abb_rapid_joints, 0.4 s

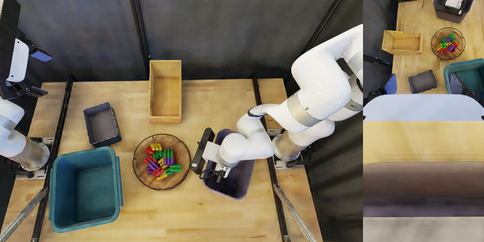R joints 173 7 -155 18 3 24 39, -90 -247 36, 0 1 -100, 92 -40 0, 43. L joints -23 -53 8 61 23 85 -9, 45 241 512, 15 -49 -86, -99 0 -17, 89. Camera -320 -88 991, 43 0 -90, -4 -100 -1
T_ROB_R: MoveAbsJ [173.0,7.1,-155.2,17.7,3.2,23.7,38.9], vmax, fine, tool0;
T_ROB_R: g_MoveTo 42.8;
T_ROB_L: MoveAbsJ [-22.8,-53.0,8.0,60.5,22.9,84.6,-9.0], vmax, fine, tool0;
T_ROB_L: g_MoveTo 88.8;

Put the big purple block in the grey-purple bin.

T_ROB_R: MoveAbsJ [172.9,6.5,-155.3,17.7,3.6,23.5,38.3], vmax, fine, tool0;
T_ROB_R: g_MoveTo 59.7;
T_ROB_L: MoveAbsJ [-24.3,-45.3,11.4,53.4,22.0,72.8,-13.3], vmax, fine, tool0;
T_ROB_L: g_MoveTo 80.7;
